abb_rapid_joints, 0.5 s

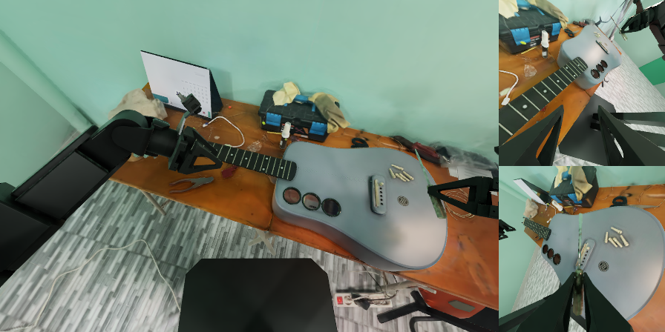R joints 31 45 -27 -116 -86 4 65, 374 -353 193, 47 55 -69, 14 -82 -56, 14. L joints 23 -42 -36 102 81 -27 -62, 455 107 194, 0 -82 -57, -83 -32 46, 52. Torso joints 100. Base. Camera 217 28 573, 50 0 -87, 0 -100 0
T_ROB_R: MoveAbsJ [31.2,45.3,-26.7,-115.8,-85.6,4.1,65.4], vmax, fine, tool0;
T_ROB_R: g_MoveTo 14.3;
T_ROB_L: MoveAbsJ [22.6,-41.8,-36.4,102.4,80.7,-26.7,-62.2], vmax, fine, tool0;
T_ROB_L: g_MoveTo 52.3;
Set_torso [100.0];
Set_base [0.0,0.0,0.0];

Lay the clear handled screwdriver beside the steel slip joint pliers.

T_ROB_R: MoveAbsJ [13.4,33.3,-9.6,-109.1,-97.3,13.2,61.9], vmax, fine, tool0;
T_ROB_R: g_MoveTo 0.0;
T_ROB_L: MoveAbsJ [14.3,-26.7,-35.2,99.9,85.6,-21.8,-48.0], vmax, fine, tool0;
T_ROB_L: g_MoveTo 51.2;
